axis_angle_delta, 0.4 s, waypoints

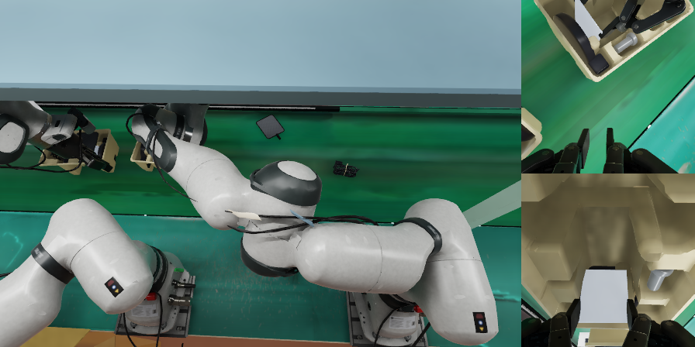R 429 419 103, 5 64 -77, -100 8 -1, 54. L 310 529 145, 0 -35 -94, -64 -72 27, 23. Camera -106 -1 931, 46 4 -89, 4 -100 -3

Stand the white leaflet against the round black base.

right position: 0.1 0.3 -1.2; rotation: 0.96 -0.19 0.22 0.3; gripper: 1.4
left position: 0.0 0.0 0.0; gripper: 2.3
